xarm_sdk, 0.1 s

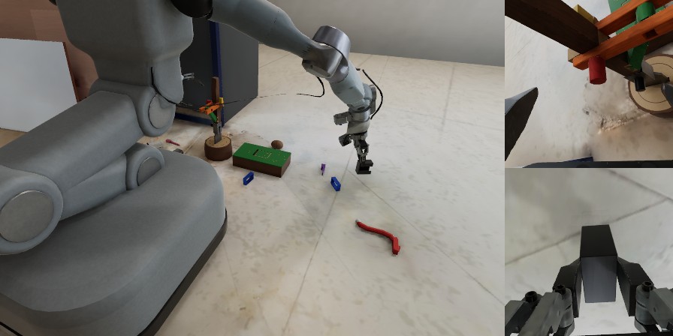R 461 -641 91, 10 -23 -97, 91 41 0, 29. L 394 74 288, 40 -73 -55, -74 10 -67, 101. Camera -670 -640 755, 76 33 -56, 40 -92 0
right.set_servo_cartesian([461.4, -641.4, 90.8, -180.0, 14.6, 113.9])
right.set_gripper_position(246)
left.set_servo_cartesian([394.4, 73.9, 288.4, -129.7, -30.1, -128.7])
left.set_gripper_position(848)

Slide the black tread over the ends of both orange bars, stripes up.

right.set_servo_cartesian([450.1, -617.6, 98.9, -183.3, 12.4, 115.1])
right.set_gripper_position(0)
left.set_servo_cartesian([367.9, 76.5, 289.8, -128.6, -33.8, -129.3])
left.set_gripper_position(850)
